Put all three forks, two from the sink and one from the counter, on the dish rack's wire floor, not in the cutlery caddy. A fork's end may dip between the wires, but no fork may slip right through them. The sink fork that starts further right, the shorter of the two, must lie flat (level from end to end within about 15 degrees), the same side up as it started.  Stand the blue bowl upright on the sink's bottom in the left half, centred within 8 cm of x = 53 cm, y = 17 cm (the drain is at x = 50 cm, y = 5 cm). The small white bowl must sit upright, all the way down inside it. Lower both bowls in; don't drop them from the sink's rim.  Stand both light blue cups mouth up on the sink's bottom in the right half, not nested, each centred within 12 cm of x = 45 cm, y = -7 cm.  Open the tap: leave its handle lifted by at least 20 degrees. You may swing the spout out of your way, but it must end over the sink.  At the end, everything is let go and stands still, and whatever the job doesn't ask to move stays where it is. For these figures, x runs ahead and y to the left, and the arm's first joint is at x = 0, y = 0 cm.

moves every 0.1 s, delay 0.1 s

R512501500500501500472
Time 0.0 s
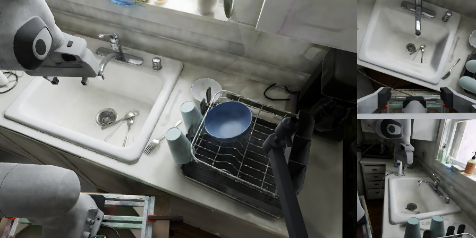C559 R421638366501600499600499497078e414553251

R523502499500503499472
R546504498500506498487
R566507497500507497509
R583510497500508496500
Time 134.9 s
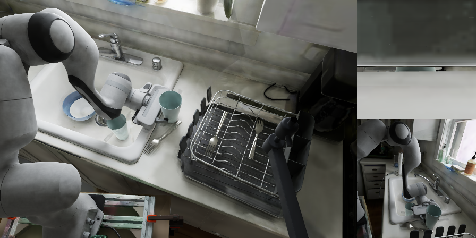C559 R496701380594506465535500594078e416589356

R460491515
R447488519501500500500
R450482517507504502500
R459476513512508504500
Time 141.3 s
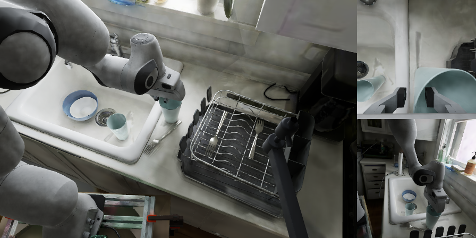C559 R487687385513599495593486465029e433556320

hold
hold
hold
hold
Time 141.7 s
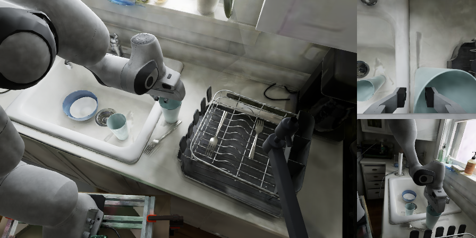C559 R487687385513599495593486465029e433556320

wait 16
R499500498500500500495
R499500498500500500495
R499500499500500500493
R500500499500500500493
R500500500500500500493
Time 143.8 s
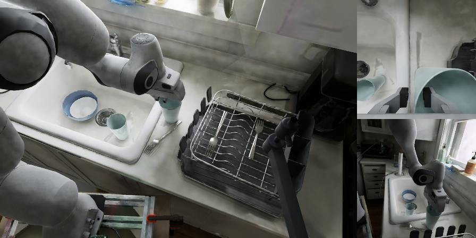C559 R486687385513599495593486465011e432556319

R500500500500500500495
R500500500500500500494
R500500500500500500495
hold
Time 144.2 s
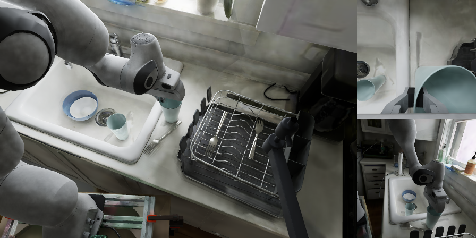C559 R486687385513599495593486465002e432556319

hold
hold
R500500500500500500506
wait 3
R499488501
R497475501
R491462504
R486452507
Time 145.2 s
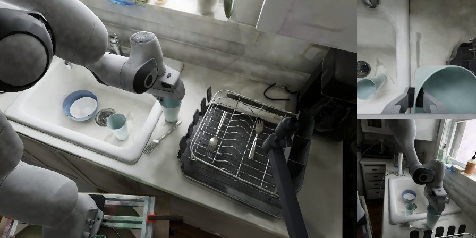C559 R486685385512599495593487465002e432555317

R472458516
R462467523
R445482535
R434494543498500497500
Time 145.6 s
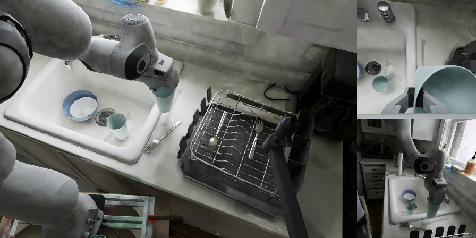C559 R476672390510599497593490465002e427551309

R428502550498500496500
R427505554497501496500
R438518552497501496500
R449530549497501496500
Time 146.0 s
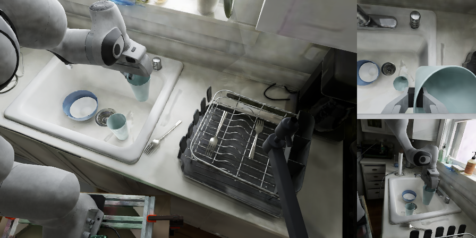C559 R451671403510599497593490466002e423551312

R465553541497501496500
R475570535498502496500
R486589528499502497500
R492602523499501497500
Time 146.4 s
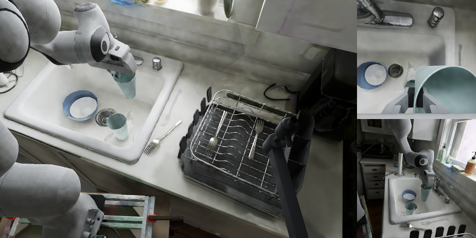C559 R440684410510599496593489466002e420558325

R495605519499501497500
R495604518499501497500
R495592518500501497500
R495581519
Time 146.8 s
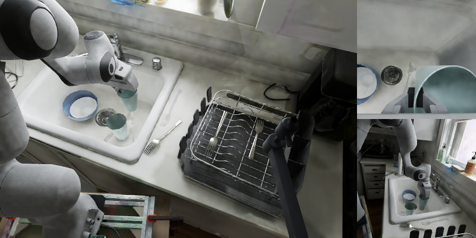C559 R438712411511599495593488466002e420571342

R496563518
R496549517
R497535515
R498527514
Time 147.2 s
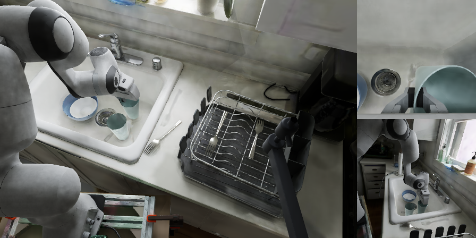C559 R437727412511599494593487466002e420582351

R498523512
R498523511
R498520510
R498518509
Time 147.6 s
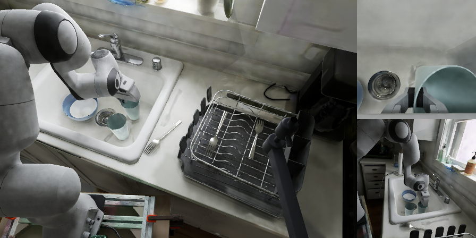C559 R437730413512599495593487466002e420585353

R498515509
R498514509
R498513509
R498513509
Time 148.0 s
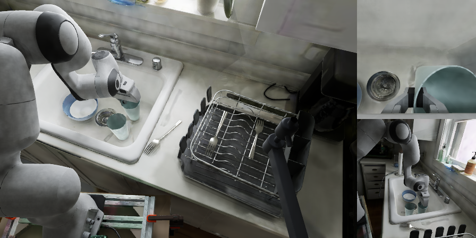C559 R437731413512599495593487466002e420586354

R498512508
R500510505
R501505503
R503501501
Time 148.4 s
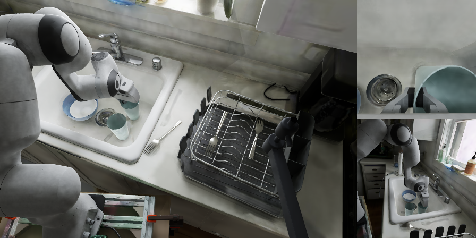C559 R436734415512599495593487465002e419589356

R505501499
R504501499
R504501499
R504501499499500500524
R504501499499500500524
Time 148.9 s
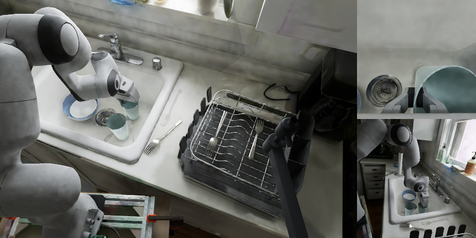C559 R436734416513599495593487465011e418589356

R503501499499500500515
R502499499
R501498499
R501497499
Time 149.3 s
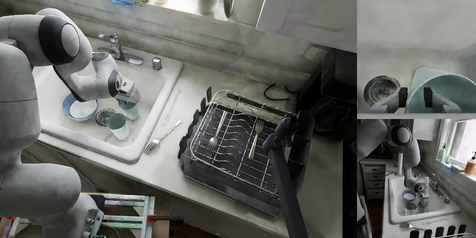C559 R437735416513599495592486464026e419590356

R501497499
R500497499
R500497499
R499497499
R498486499
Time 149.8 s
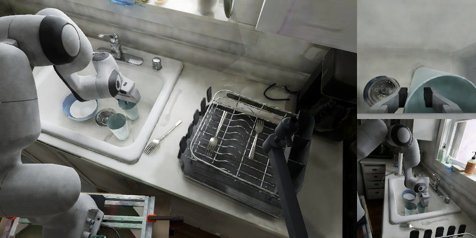C559 R437734415513599495592486464026e419589356

R496474500
R497452499
R498433497
R504418491
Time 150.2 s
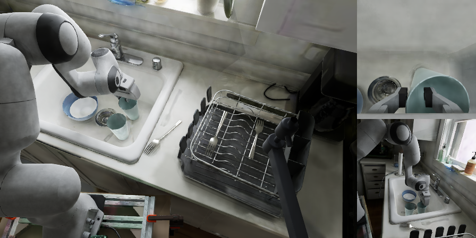C559 R437729418513599495592486464025e419586353

R511410483
R518413471501501500500
R523419461501503499500
R526430444502508498500
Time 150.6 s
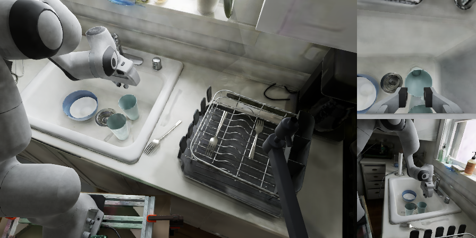C559 R442701417514599495591486462025e420569339

R527439430503512497500
R527450418504518496500
R525456410505521496500
R523463406506523496500
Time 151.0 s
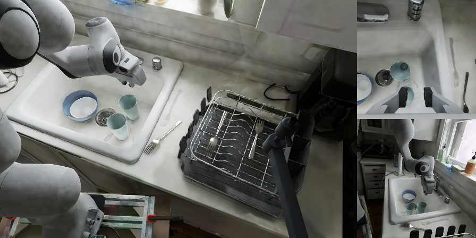C559 R455685399519598495584481449025e422555320

R520468405507524496500
R521478410507523497500
R522486416508522498500
R525500432507517499500
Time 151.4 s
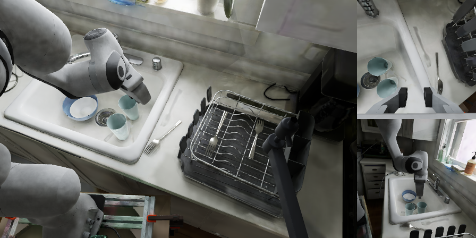C559 R465678374524597494568478430025e425548301

R526512446506514499500
R526529466505509500500
R526543480504505501500
R524549490503503502500
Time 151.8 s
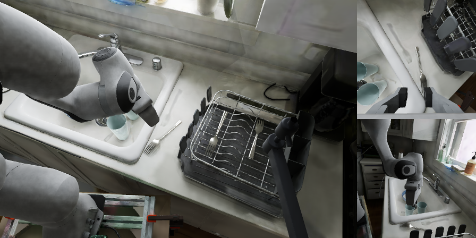C559 R475680361526597495559480422025e428547294

R524554495
R521546500
R518537503
R512524505
